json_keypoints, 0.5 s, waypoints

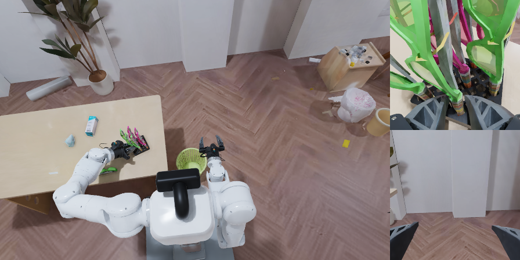R 478 -179 75, 99 3 -13, 2 -100 -4, 85. L 488 299 38, 53 -60 -60, -74 -67 2, 21. Camera -193 -44 1326, 51 -3 -86, -10 -99 -2
{"right": {"points": [358.8, -181.8, 91.4, 476.5, -126.2, 77.3, 478.9, -230.9, 73.4]}, "left": {"points": [425.0, 371.6, 110.5, 472.6, 285.6, 38.6, 503.4, 313.3, 37.8]}}

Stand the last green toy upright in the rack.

{"left": {"points": [420.1, 391.7, 127.6, 458.7, 314.6, 41.6, 491.1, 341.3, 42.4]}}
